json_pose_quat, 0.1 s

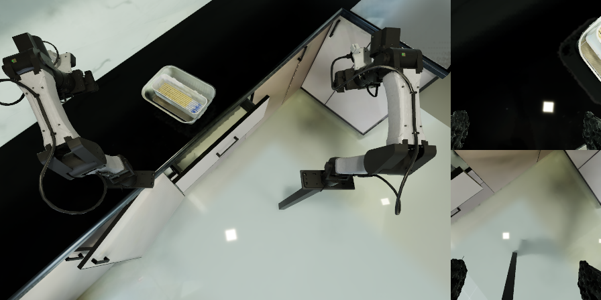R 277 -408 668, 40 2 -92, 14 -99 4, 87. L 241 494 680, 38 2 -92, 24 -97 8, 90. Camera -234 20 1358, 36 0 -93, 0 -100 0
{"right": {"position": [0.277, -0.408, 0.668], "rotation": [0.006, 0.976, 0.072, 0.204], "gripper": 0.087}, "left": {"position": [0.241, 0.494, 0.680], "rotation": [0.017, 0.973, 0.126, 0.195], "gripper": 0.090}}

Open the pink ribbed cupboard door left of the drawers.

{"right": {"position": [0.285, -0.369, 0.646], "rotation": [0.050, 0.956, 0.160, 0.240], "gripper": 0.081}, "left": {"position": [0.196, 0.517, 0.664], "rotation": [0.085, 0.941, 0.261, 0.199], "gripper": 0.086}}
